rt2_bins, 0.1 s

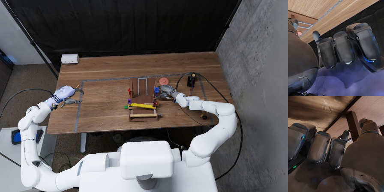R 590 -117 52, 0 50 -87, -100 2 1, 31, tips -62 -145 236, -58 -184 236, -27 -148 136, -6 -149 133, 15 -156 127. L 464 399 273, 19 -37 -91, 96 -14 25, 34, tips -55 151 229, -55 193 230, -23 156 128, -5 159 123, 14 165 116. Camera -113 17 1304, 48 -2 -87, -4 -100 0

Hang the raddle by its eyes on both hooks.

0 124 120 136 134 128 127 166 128 128 128 128 128 128 128 128 128 128 128 128 128 128 128 128 128 128 128 128 128 157 128 128 128 128 128 128 128 128 128 128 128 128 128 128 128
